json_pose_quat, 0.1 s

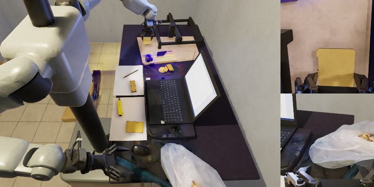R 301 -331 202, 80 22 -56, 27 -96 1, 89. L 362 745 50, -3 20 -98, -99 -13 0, 71. Camera 345 -538 901, -2 62 -78, 100 3 0
{"right": {"position": [0.301, -0.331, 0.202], "rotation": [0.061, -0.875, -0.121, -0.464], "gripper": 0.089}, "left": {"position": [0.362, 0.745, 0.050], "rotation": [0.068, -0.748, 0.655, 0.079], "gripper": 0.071}}

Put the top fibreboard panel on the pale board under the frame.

{"left": {"position": [0.364, 0.753, 0.046], "rotation": [0.069, -0.749, 0.654, 0.079], "gripper": 0.060}}
